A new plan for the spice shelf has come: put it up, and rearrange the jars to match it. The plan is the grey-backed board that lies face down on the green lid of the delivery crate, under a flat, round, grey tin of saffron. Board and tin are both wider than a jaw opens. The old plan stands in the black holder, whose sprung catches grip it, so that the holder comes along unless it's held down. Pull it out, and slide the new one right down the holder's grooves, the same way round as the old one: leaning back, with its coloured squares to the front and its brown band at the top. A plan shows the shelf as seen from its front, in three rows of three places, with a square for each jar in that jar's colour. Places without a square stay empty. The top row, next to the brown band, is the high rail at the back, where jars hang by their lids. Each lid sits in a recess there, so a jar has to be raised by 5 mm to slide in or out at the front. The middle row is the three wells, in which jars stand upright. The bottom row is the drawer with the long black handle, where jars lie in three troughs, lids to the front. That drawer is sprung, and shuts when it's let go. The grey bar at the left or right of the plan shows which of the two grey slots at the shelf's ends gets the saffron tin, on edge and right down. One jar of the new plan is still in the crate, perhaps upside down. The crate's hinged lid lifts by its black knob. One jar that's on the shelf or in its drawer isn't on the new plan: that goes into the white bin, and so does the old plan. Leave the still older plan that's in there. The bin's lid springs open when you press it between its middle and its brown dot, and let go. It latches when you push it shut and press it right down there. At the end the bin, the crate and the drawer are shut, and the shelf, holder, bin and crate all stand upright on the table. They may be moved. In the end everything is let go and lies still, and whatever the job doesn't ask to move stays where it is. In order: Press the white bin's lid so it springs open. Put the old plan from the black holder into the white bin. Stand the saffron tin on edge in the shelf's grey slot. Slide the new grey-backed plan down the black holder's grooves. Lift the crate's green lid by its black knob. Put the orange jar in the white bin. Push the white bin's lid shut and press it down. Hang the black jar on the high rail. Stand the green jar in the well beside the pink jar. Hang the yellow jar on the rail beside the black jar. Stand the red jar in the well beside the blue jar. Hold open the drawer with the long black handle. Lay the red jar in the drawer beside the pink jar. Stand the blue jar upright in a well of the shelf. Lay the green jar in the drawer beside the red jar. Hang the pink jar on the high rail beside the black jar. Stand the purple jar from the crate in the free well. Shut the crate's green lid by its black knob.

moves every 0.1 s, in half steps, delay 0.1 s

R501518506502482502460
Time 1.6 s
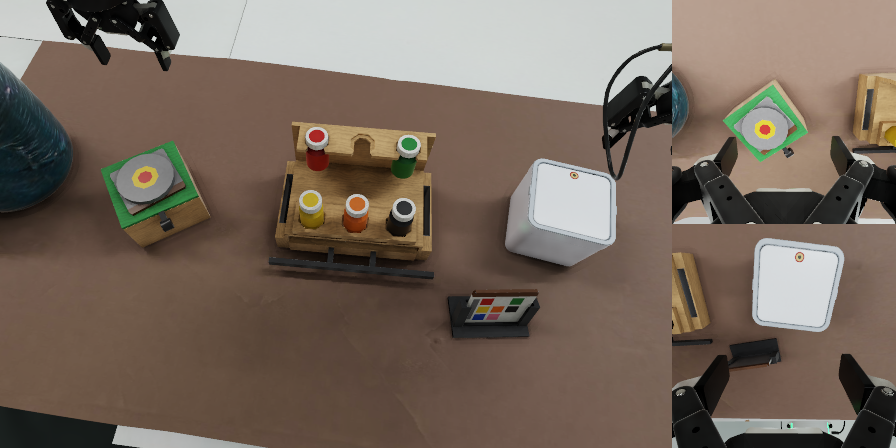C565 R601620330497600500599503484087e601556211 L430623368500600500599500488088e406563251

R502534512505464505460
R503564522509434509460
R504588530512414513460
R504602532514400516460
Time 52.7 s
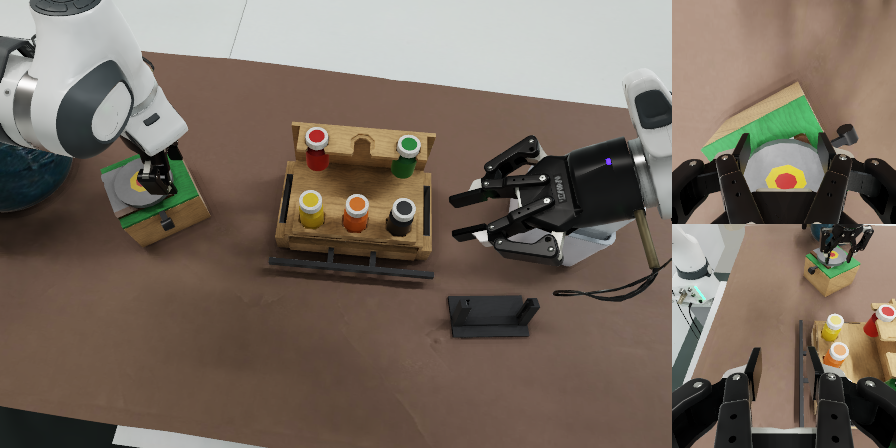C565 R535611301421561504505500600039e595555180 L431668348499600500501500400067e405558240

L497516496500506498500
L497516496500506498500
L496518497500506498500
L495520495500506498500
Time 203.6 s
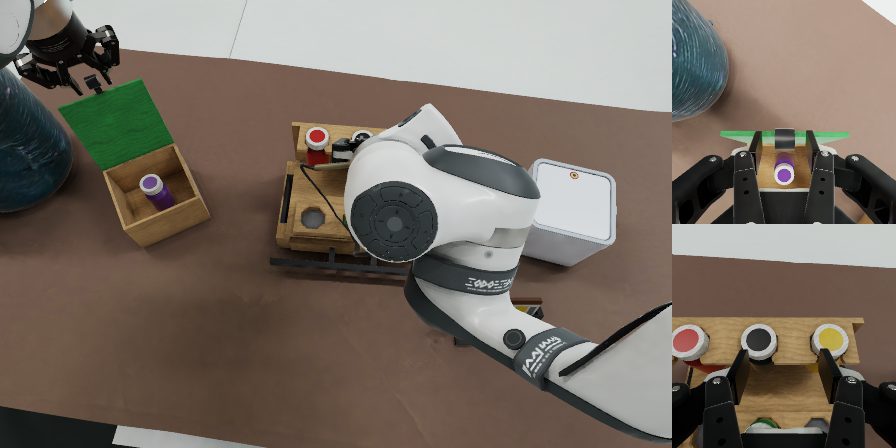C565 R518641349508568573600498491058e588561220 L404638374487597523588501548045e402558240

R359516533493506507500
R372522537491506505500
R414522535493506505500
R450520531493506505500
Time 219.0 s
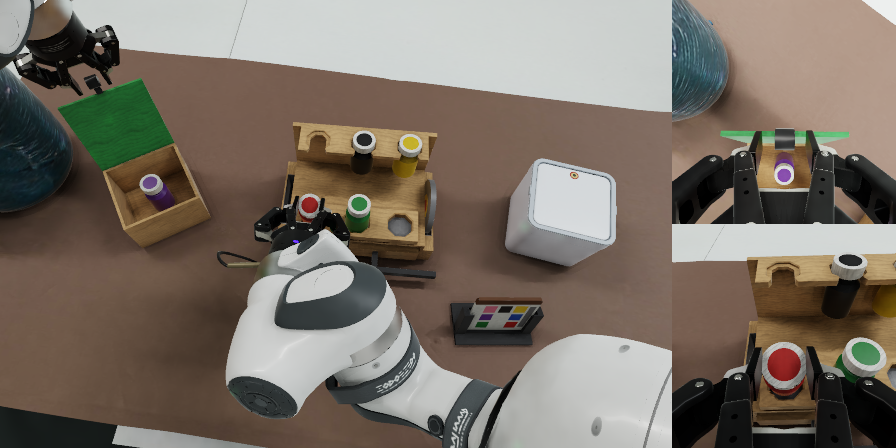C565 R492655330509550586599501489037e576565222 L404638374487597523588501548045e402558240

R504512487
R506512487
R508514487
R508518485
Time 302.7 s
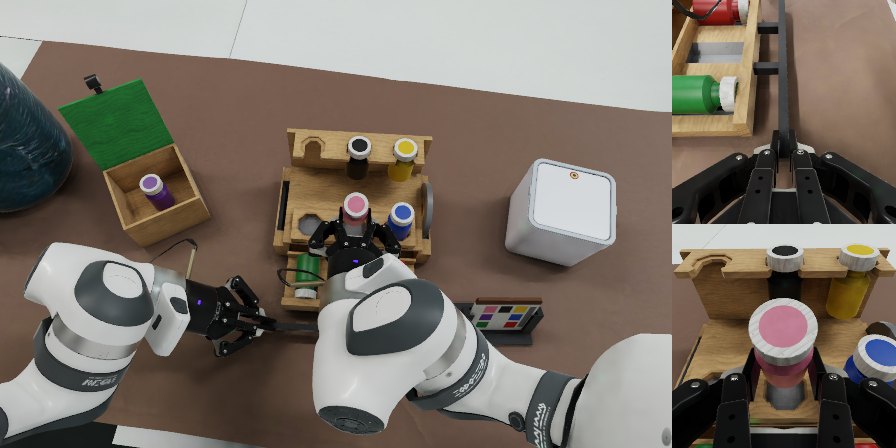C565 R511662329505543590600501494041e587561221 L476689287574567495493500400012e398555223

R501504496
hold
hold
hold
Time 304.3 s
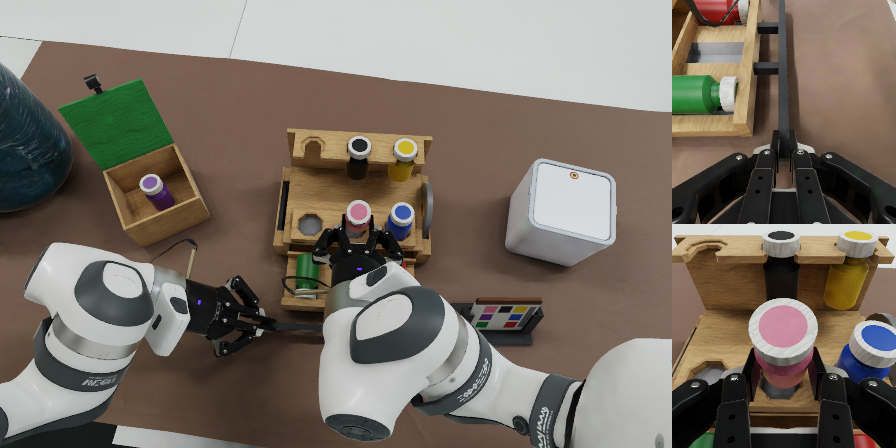C565 R512665327505543590600500495041e587561221 L476689287574567495493500400012e398555223

R490532501
R490532499
R490532499
R492532499
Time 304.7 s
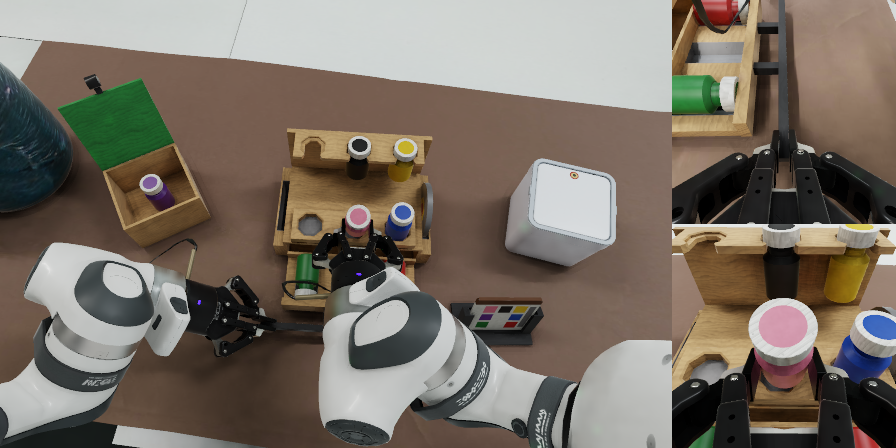C565 R512666326505543590600500495041e586562222 L476689287574567495493500400012e398555223

R492534501
R492534503
R491534507490502501490
R489534511482502502490
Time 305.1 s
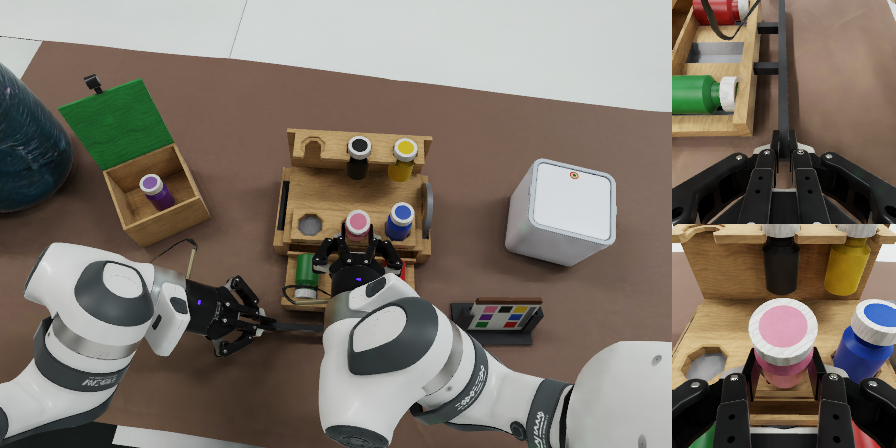C565 R512668325505543590600500495041e586562222 L476689287574567495493500400012e398555223

R490532513472502504490
R492532515462502503490
R494532515460504503490
R494532515460502503490
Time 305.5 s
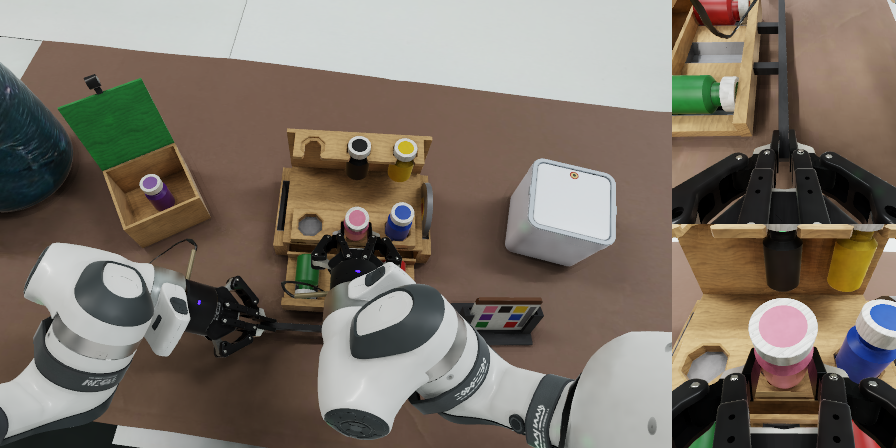C565 R512669326505550587600500495041e587562223 L476689287574567495493500400012e398555223

R496532517466502502490
R496532519472502502490
R496530515478502503490
R494530513484502502490
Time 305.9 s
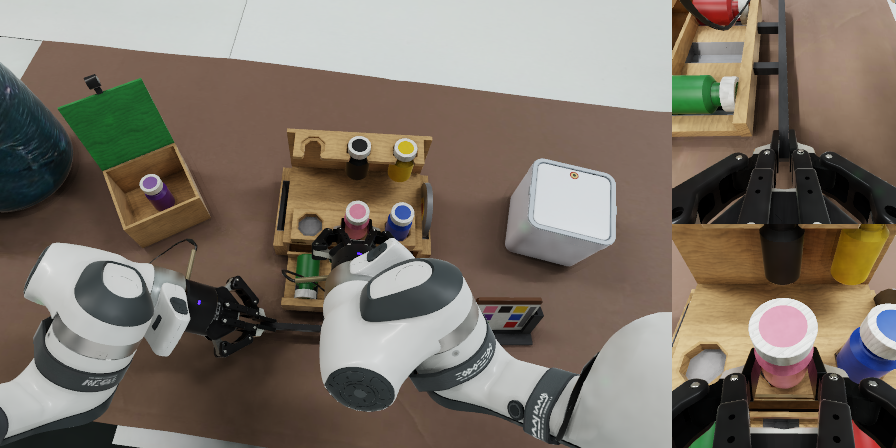C565 R512669328504560580600500495041e588562223 L476689287574567495493500400012e398555223

R491528511486502502490
R491528511486502502490
R491528511486502502490
R491528511486502502490
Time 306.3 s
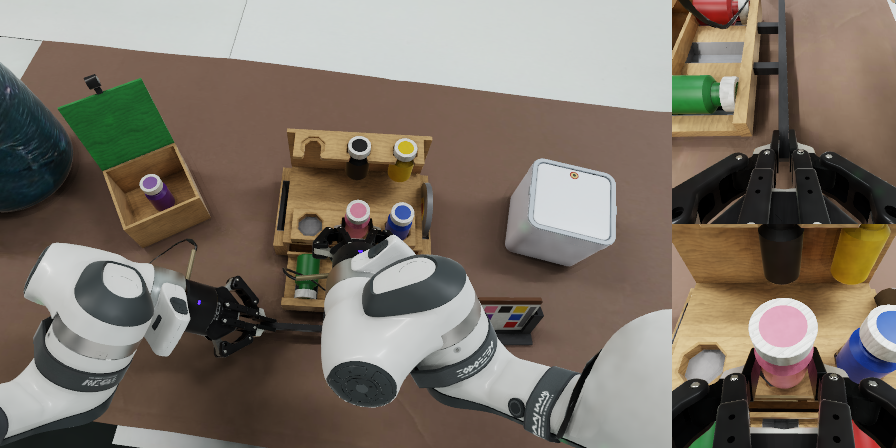C565 R512669328504560580600500495041e589562224 L476689287574567495493500400012e398555223

R491528509488502500490
R493528505492502501490
R496522501494502501490
R500516498
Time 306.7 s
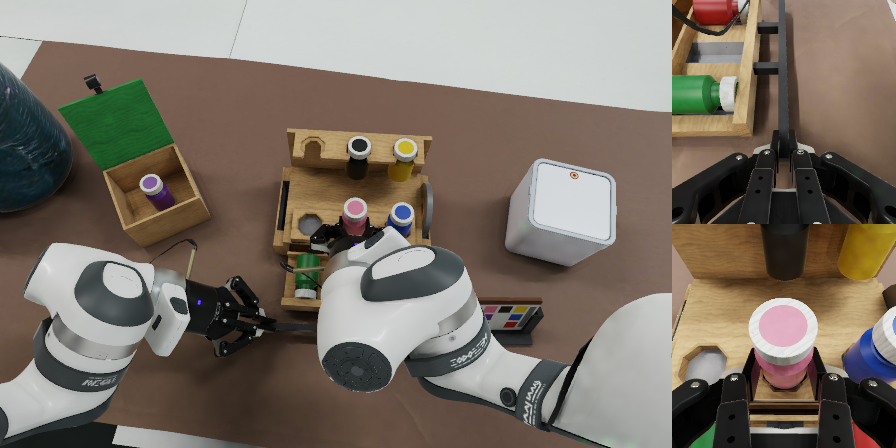C565 R511672329504564577600501494041e589564227 L476689287574567495493500400012e398555223

hold
R500500500
hold
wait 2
R500500500500500500517
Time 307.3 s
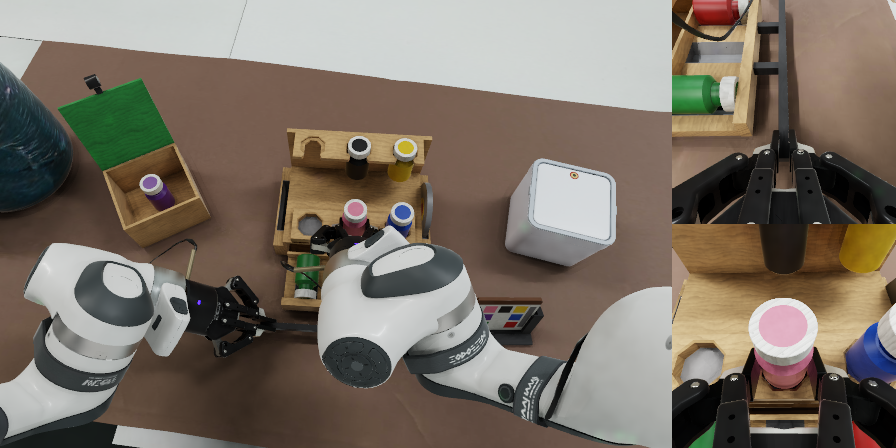C565 R511673329504565576600501494041e589564228 L476689287574567495493500400012e398555223

R500500500500500500517
R500500500500500500517
R500500500500500500514
hold
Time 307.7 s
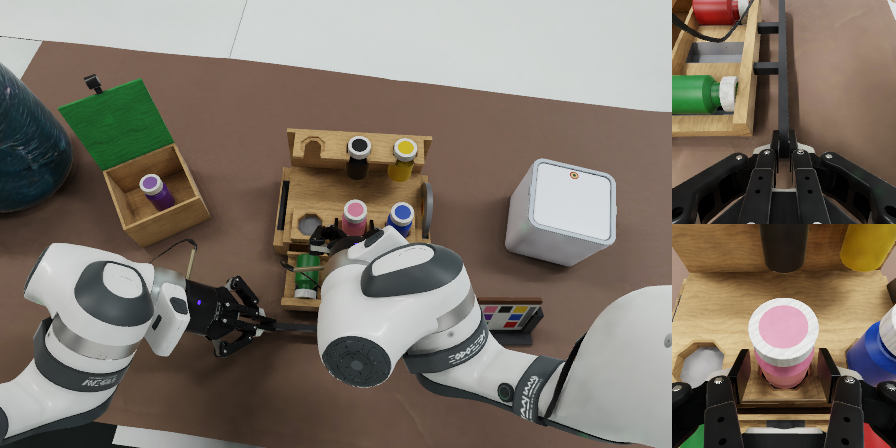C565 R511673329504565576600501494058e589564228 L476689287574567495493500400012e398555223

R502494500
R502494500
R502494498
R502496498
R502496498
R502496498
R502496498
R501478478 L501500522
R500460456 L501498542
R499424448498502498500 L502500562
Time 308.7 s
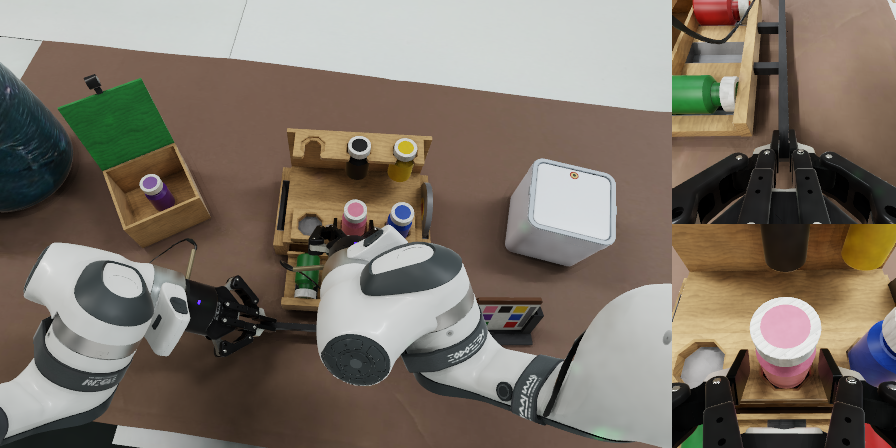C565 R510673329504566575600501493058e589564227 L476688288574567495493500400012e398555223

R503394443496504499500 L504504576500498500490
R509380462494506499500 L502508580
R516380484494508499500 L503506584
R519420493498506498500 L502506580
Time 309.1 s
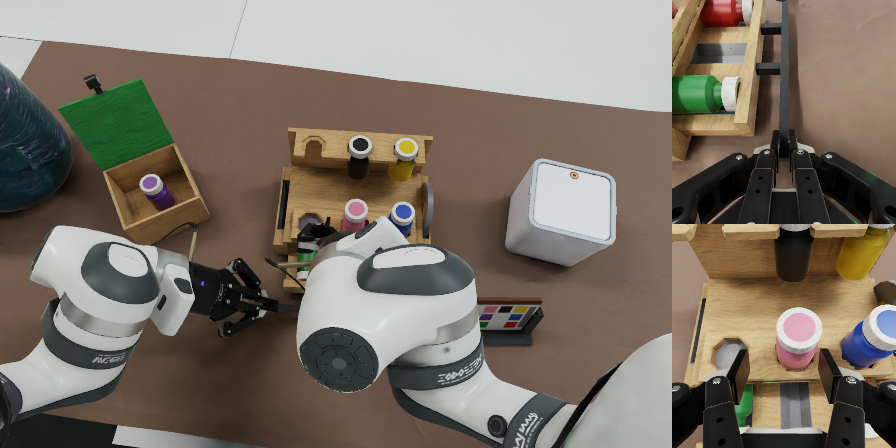C565 R508660324506570571600501490058e588560218 L476688297574567498495502400012e401556227

R516458500 L502506574
R510490499 L500506564
R508504499 L501506554
R508506497 L500506546494504501490
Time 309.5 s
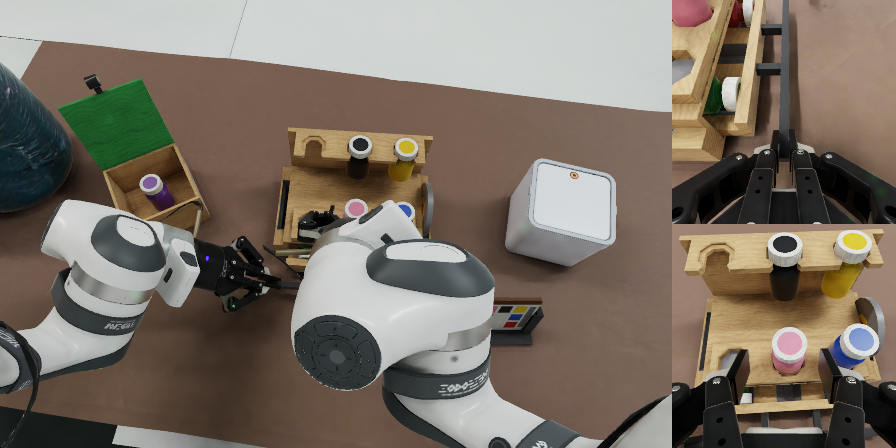C565 R509651324508570571599500488058e587558210 L477688307575567498496503400012e406557233

R506506497 L499506540494504501490
R503506496 L500504528494504501490
R501504496 L498504518494504501490
R501502496 L497504510494504501490
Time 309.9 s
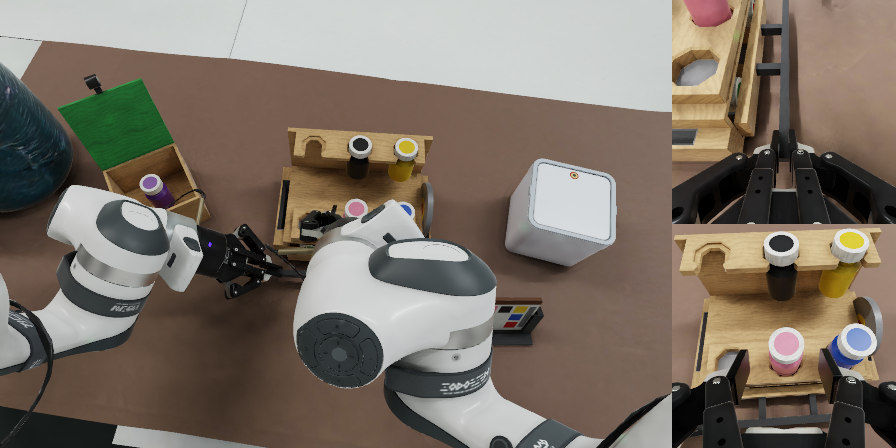C565 R510652324509570571599500488058e588558210 L477688312575567498496503400012e408558236

L499504504494504501490
L499504504494504501490
L499504504494502501490
L499504504
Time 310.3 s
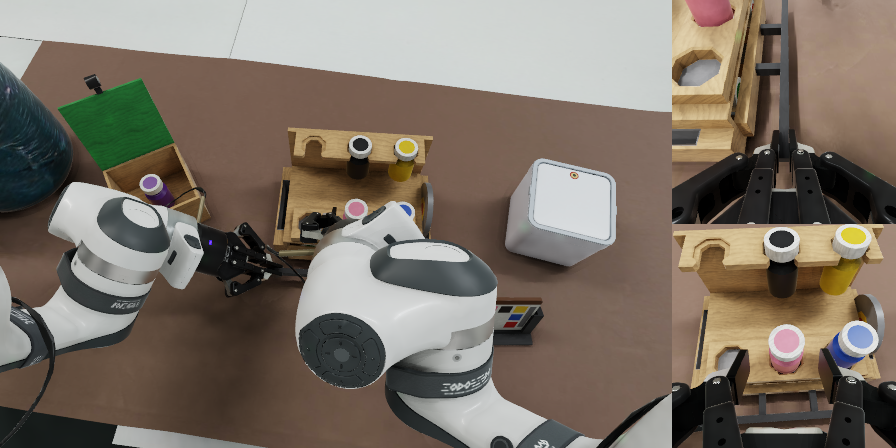C565 R510652323508571570599500488058e588558210 L477688312574567497495502400012e408558237

L499504504
L498504502
L498504500
L498504498
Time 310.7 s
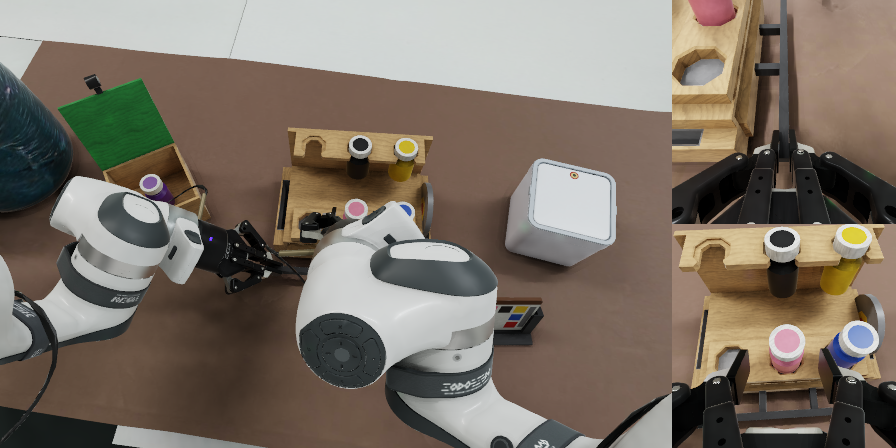C565 R510652323508571570599500488058e588558210 L477688313575566496494500400012e409558238

L498504498
L498504498
L498504498
L498504498
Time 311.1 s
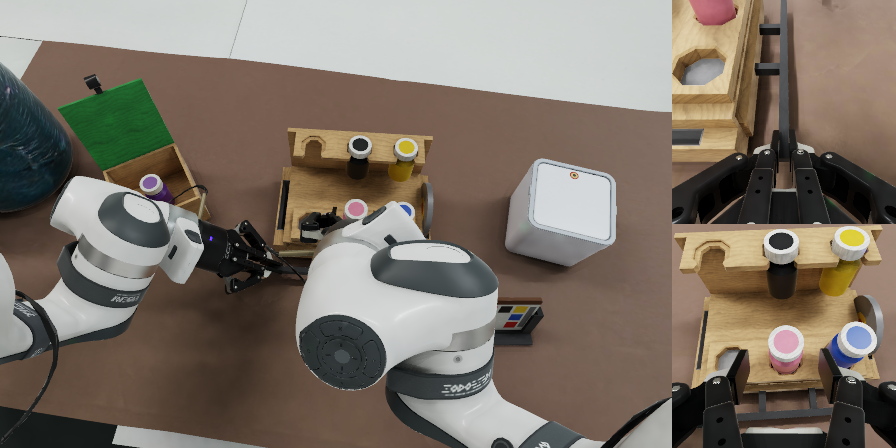C565 R510652323508570571599500488058e588557210 L477688313575566496494500400012e409558238

L498504498
L498504498
hold
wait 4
L500498498500500500521
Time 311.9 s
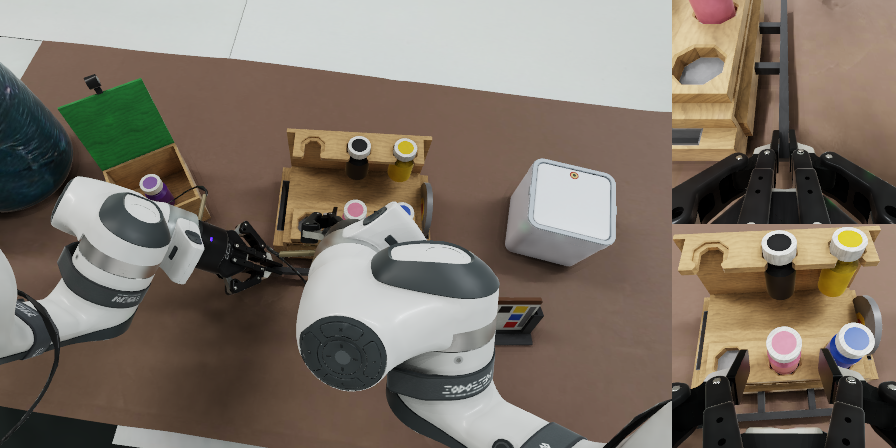C565 R510652323508570571599500488058e588557210 L477689313574567496494500400012e409558238

L500498498500500500521
L500498498500500500521
L500498498502500500511
L500498498
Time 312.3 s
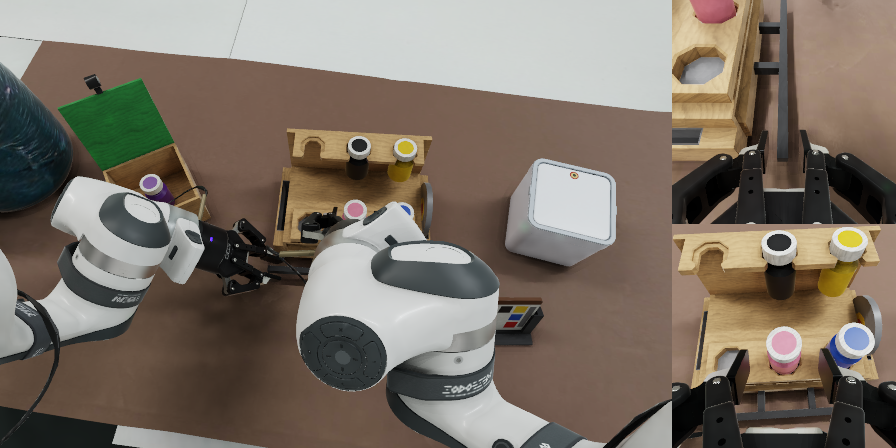C565 R510652323508570571599500488058e588557210 L477689313574567496495499400033e409558238

L500498498
L500498498
L500498498
L500498498
L500498498
L500500498
R499512510 L480482501
R501522520 L460464501
R502532530 L436440502
R499542538 L417424501
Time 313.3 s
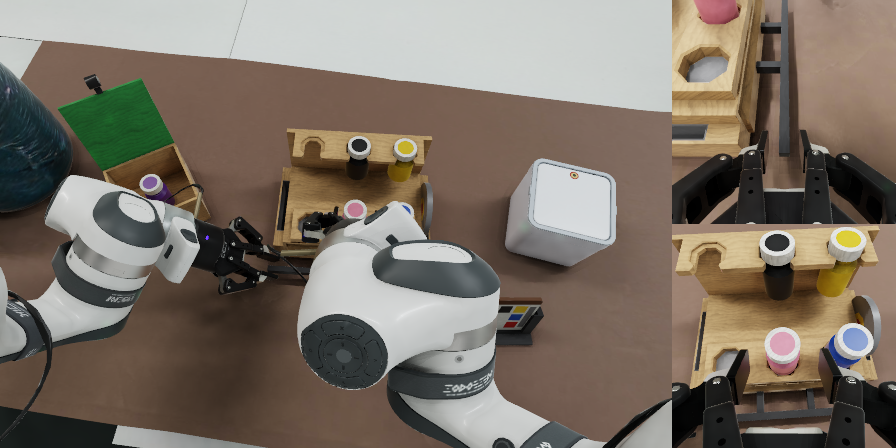C565 R511652324509570570599500488058e588557210 L474687313574567497495501400033e407558236

R496548547 L413412495
R491550552 L412408491
R484538545 L420418490
R479524537 L428426489
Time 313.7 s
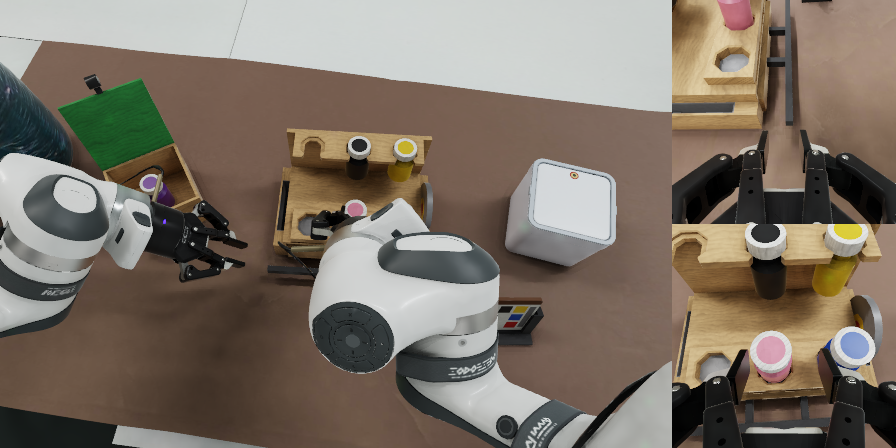C565 R514658327509571570599499488058e589559215 L461675315574567498495502400033e397556227

R477512527 L454452488494502501500
R479504523 L476476489494502501500
R481502521 L492494489494502501500
R480504519 L497504490492502503500
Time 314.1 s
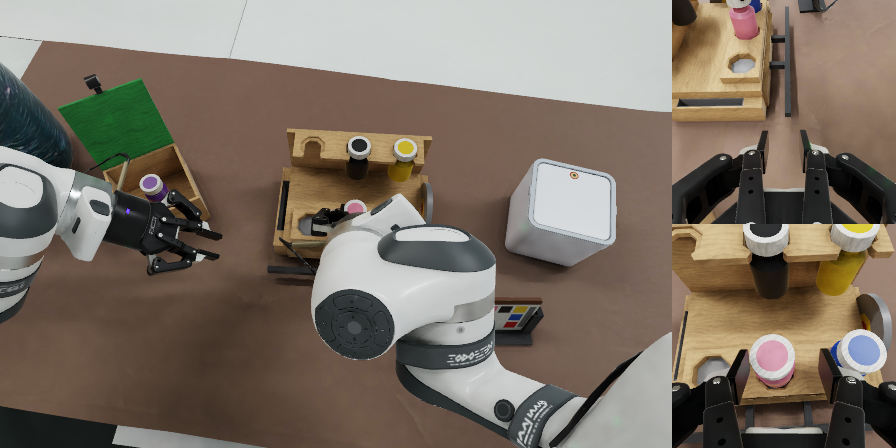C565 R513659329508572569599500488058e589560218 L454667315575566498495503400033e392555219

R484506516 L497504492492502503500
R488508514 L497502494494502503500
R493506509
R499502506
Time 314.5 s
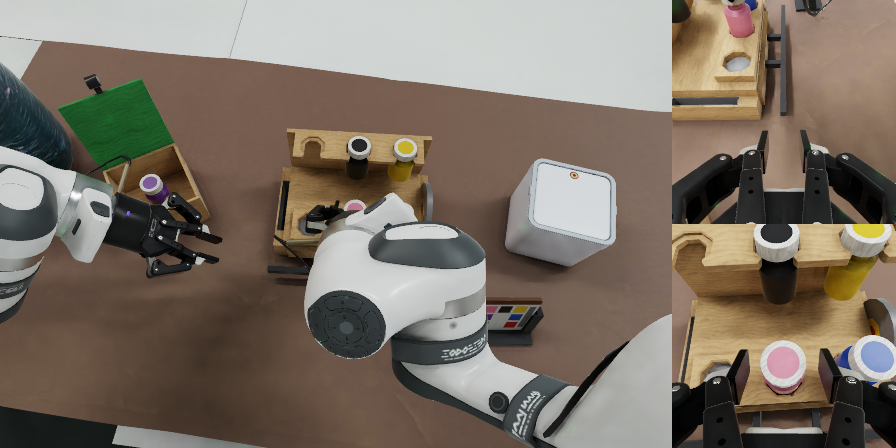C565 R511660330508571570599500488058e589561221 L454668313575567496494501400033e391555219

hold
R504494497 L499498504
R503494496 L501498506
R503494496 L501500506
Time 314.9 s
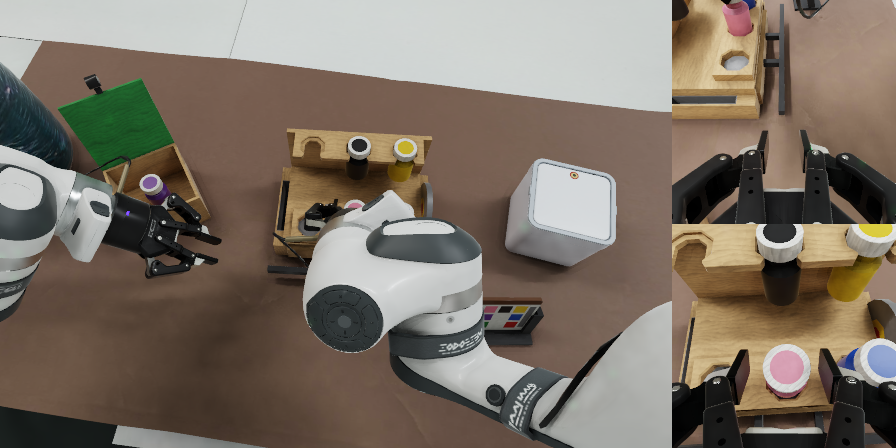C565 R511661331508571570599501488058e589562223 L454668313574567496494500400033e391555219

R503494496
R504494497
R504494497
R506494497
R504494497
R504494497
R504496497
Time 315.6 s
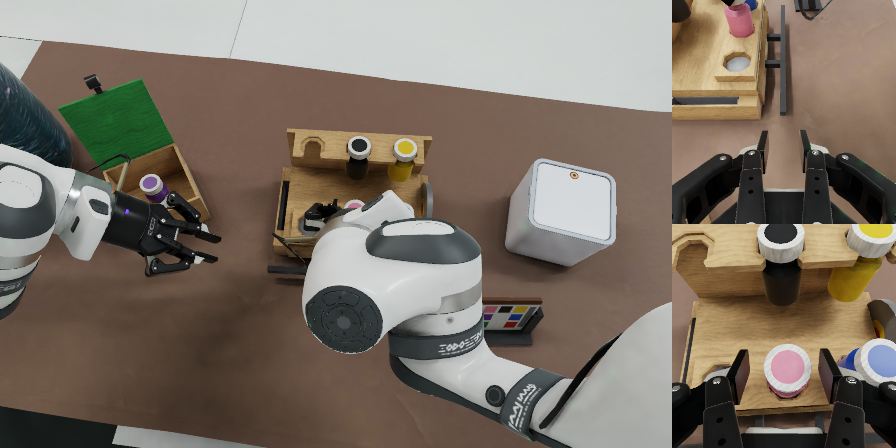C565 R510660331508571570599501488058e589561222 L454667314574567496494501400033e391555219

R503498496
R503502496
R503504496
R503504496
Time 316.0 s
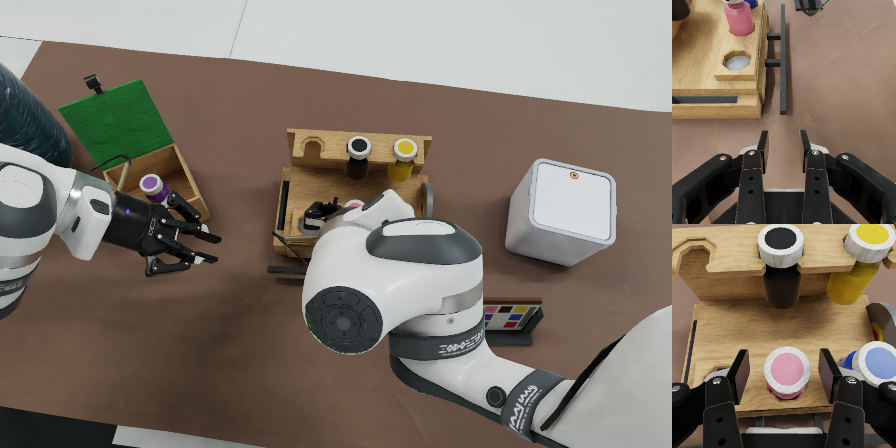C565 R511660332508570571599501488058e589561222 L454668314574567496494500400033e392555220

R503504496
R503502496
R502502498
hold
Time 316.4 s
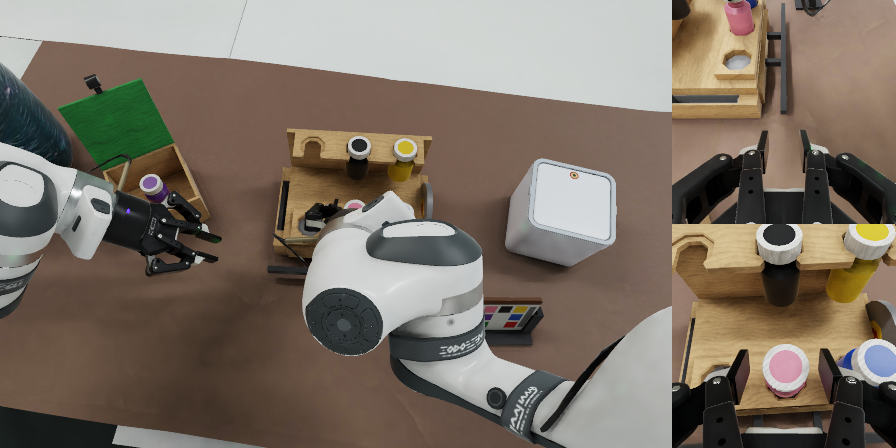C565 R511660331508570571599500488058e589561222 L454668314574567496494500400033e392555220

hold
hold
R500500500498500500460
R500500500498500500460
R500500500498500500460
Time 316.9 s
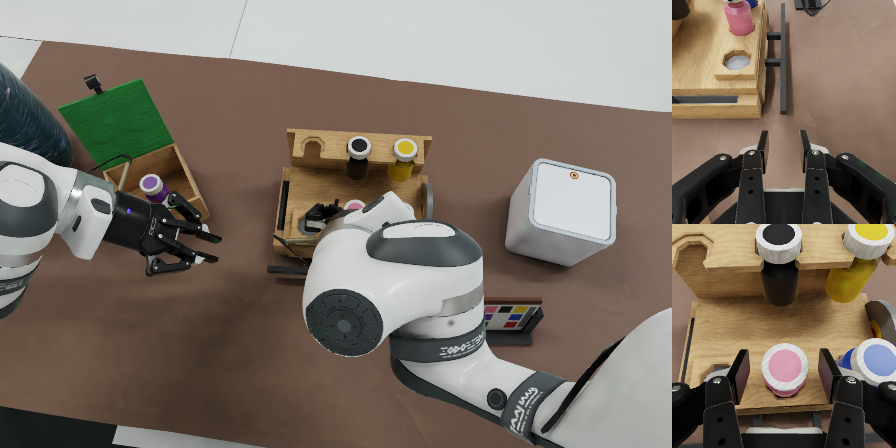C565 R511660331508570571599500488051e589561222 L454668314574567496494500400033e392555220

R500500500498500500460
R500500500498500500462
R500500500498500500462
R500500500498500500462
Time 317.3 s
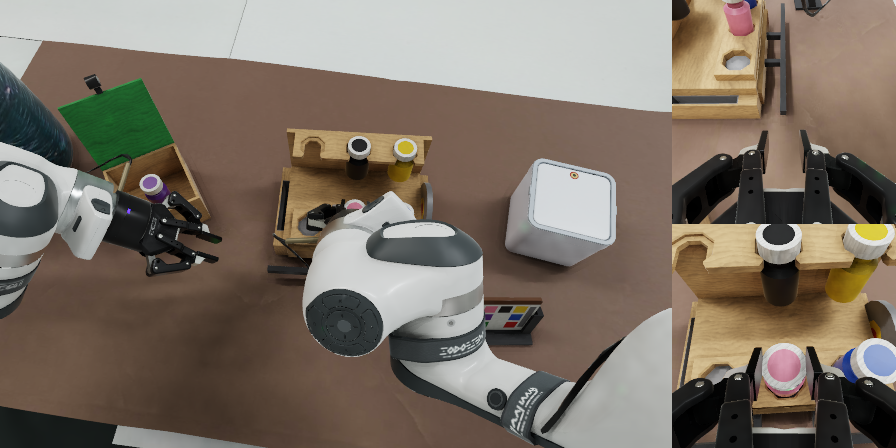C565 R511660331508570571599500488037e589561222 L454668314574567495494500400033e392555220

hold
hold
hold
hold
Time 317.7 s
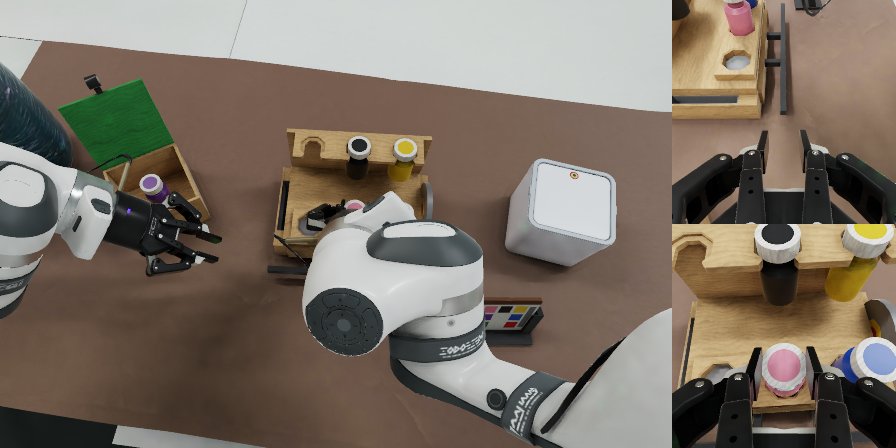C565 R511660331508571570599500488037e589561221 L454668314574567495494500400033e392555220

R500482500
R500466502
R498434502
R499408504
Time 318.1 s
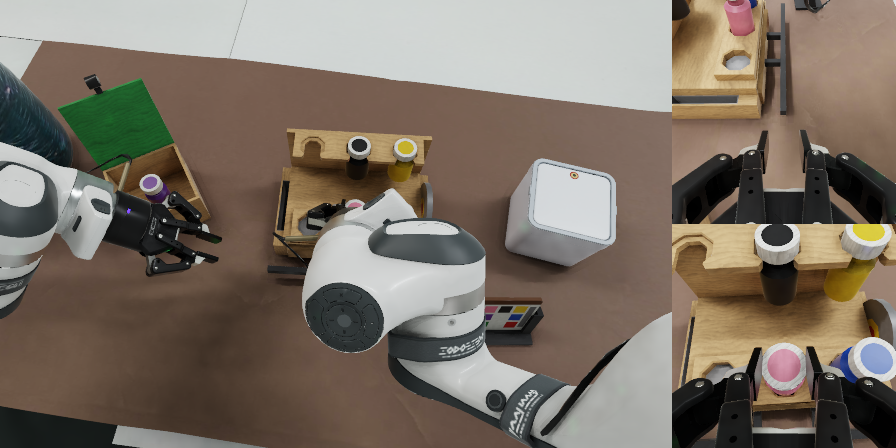C565 R511658331509572569599500488037e589561220 L454668314574567495494500400033e392555220

R469406522
R438416538506498501490
R409452556
R388486567
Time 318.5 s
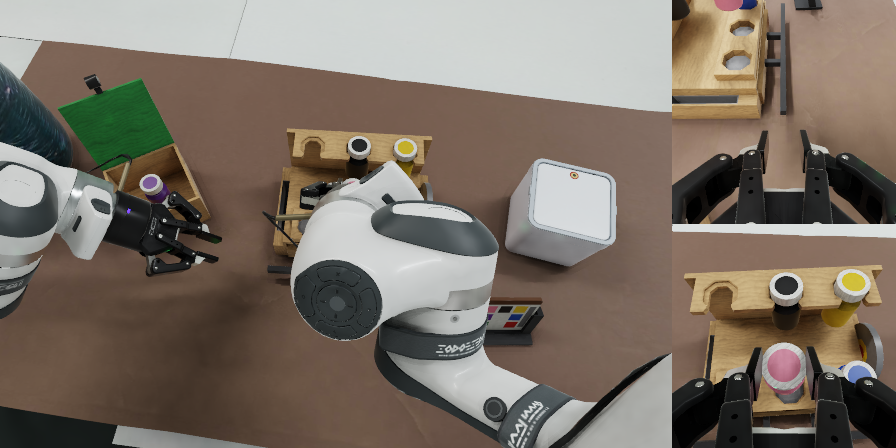C565 R508644333509569571599500488037e588559216 L454668314574567495494500400033e392555220

R393528573
R407556579
R440564578
R463554575
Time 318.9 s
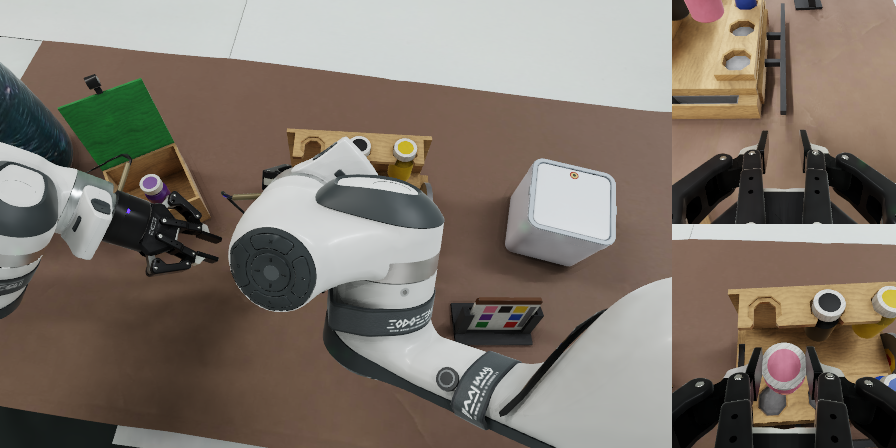C565 R496643338508571570599500488037e585564227 L454668314574567496494500400033e392555220

R478534559
R481516543
R482506529506500497490
R483502522508500497490
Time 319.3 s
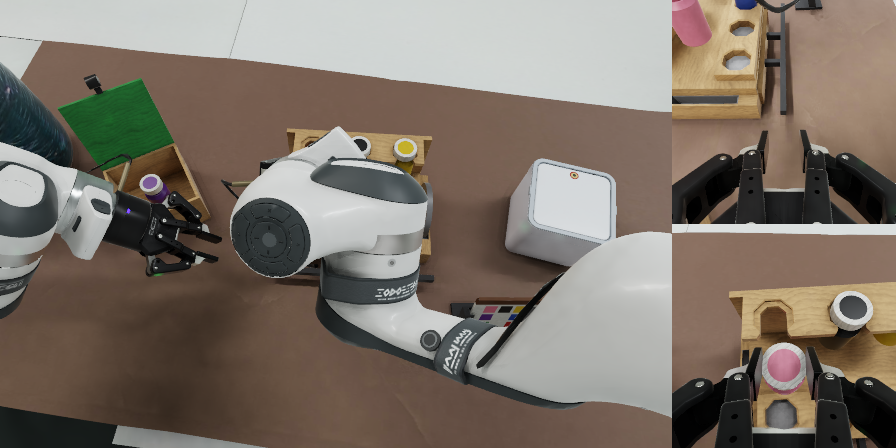C565 R494648344507572569599501488037e584569234 L454668314574567496494500400033e392555220

R485504522506500497490
R487508522506500497490
R489510522
R490510517
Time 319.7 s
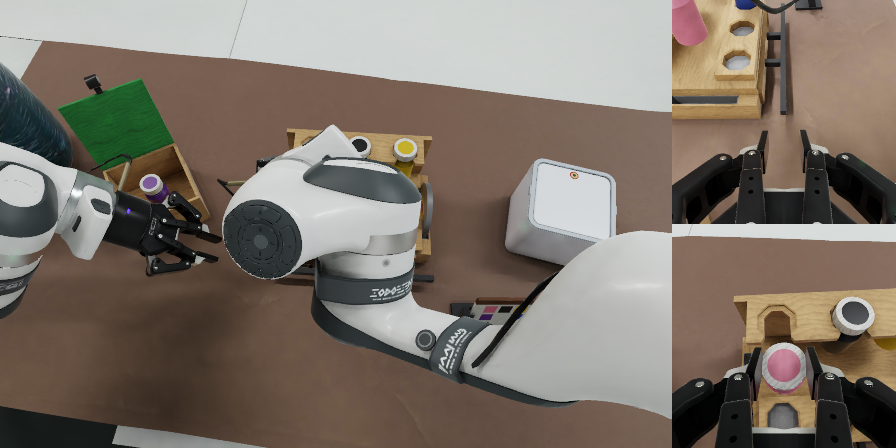C565 R493648345508571570599500489037e583570235 L454668314574567496494500400033e392555220

R493508511
R497502504
hold
R501494496
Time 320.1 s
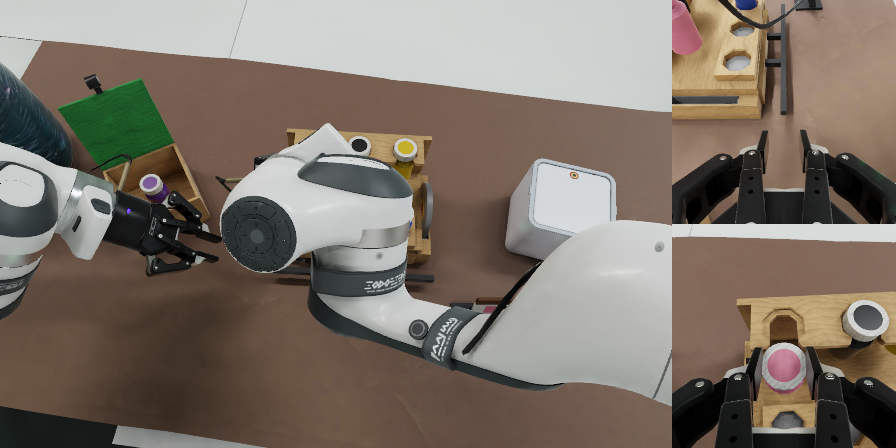C565 R492650347508571570599500488037e582572238 L454668314574567496494500400033e392555220

R503494496
R503494496
R505494495
R505494495
R505494495
R505494495
R505496495
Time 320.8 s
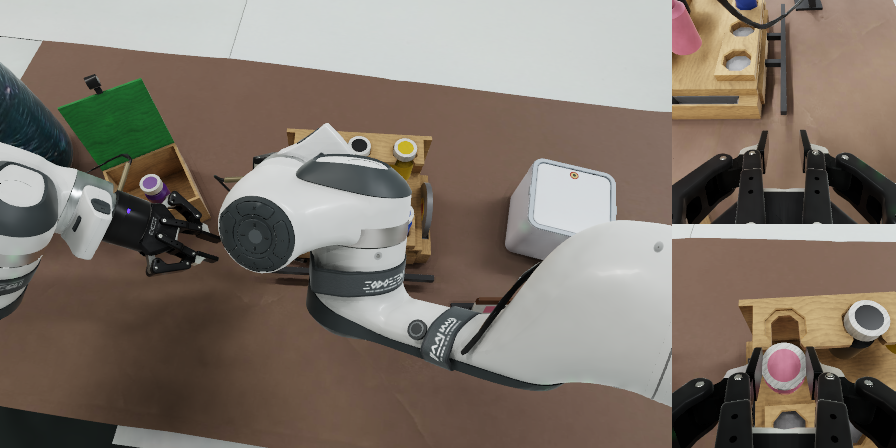C565 R492649347508571570599501488037e582572238 L454668314574567496494500400033e392555220

R505498495
R505500495
R503502496
R503504496
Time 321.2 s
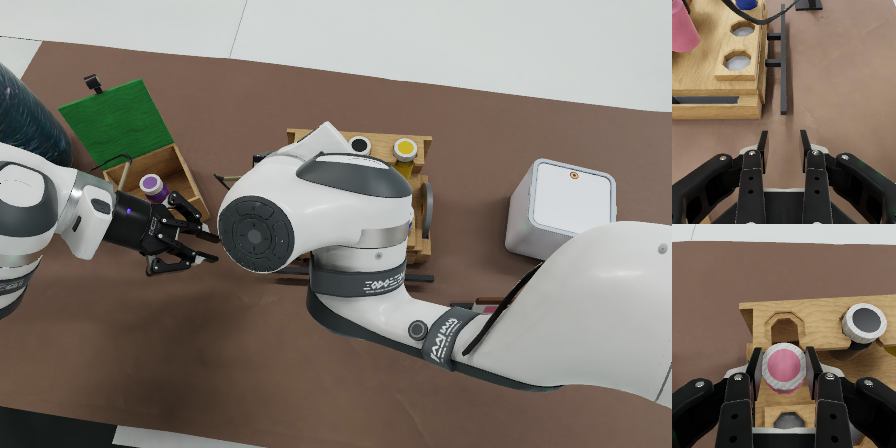C565 R492648347508570571599500488037e582572237 L454668314574567496494500400033e392555220

R503504496
R503504496
R504502497
hold
hold
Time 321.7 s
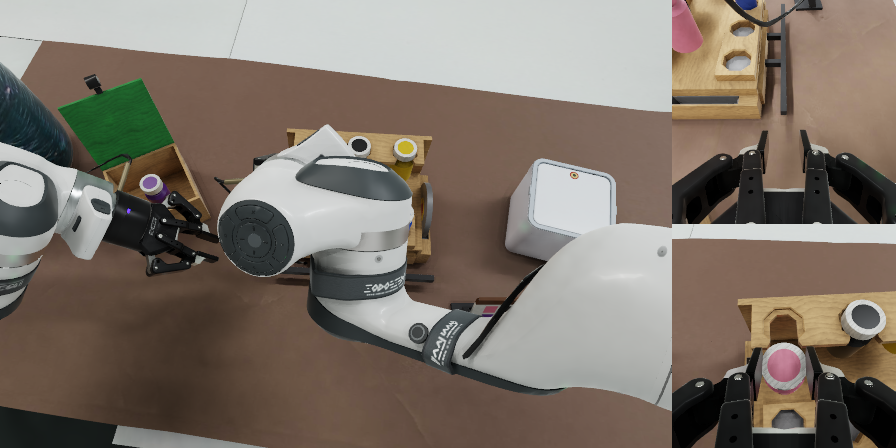C565 R492649346508570571599500488037e582571237 L454668314574567496494500400033e392555220

hold
hold
hold
hold
hold
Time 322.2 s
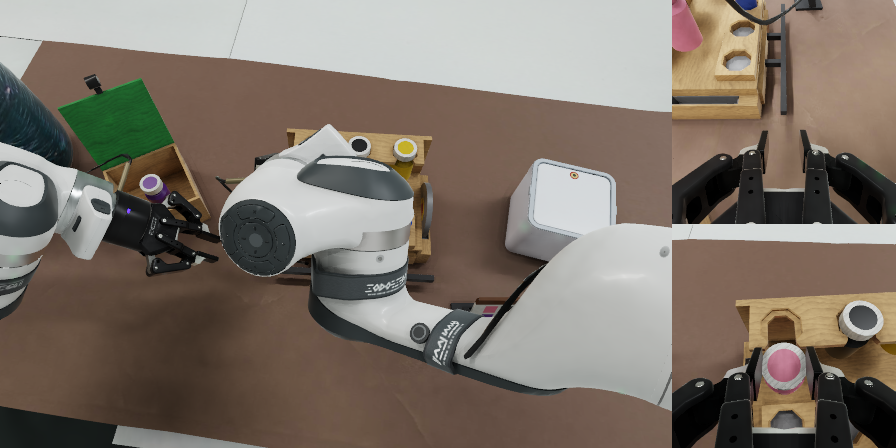C565 R493649347509570571599500488037e582571237 L454668314574567496494500400033e392555220

hold
R498500500
R500502502
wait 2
R499500508
R498500512
R498502518
R497500523
R493500525
R492500529
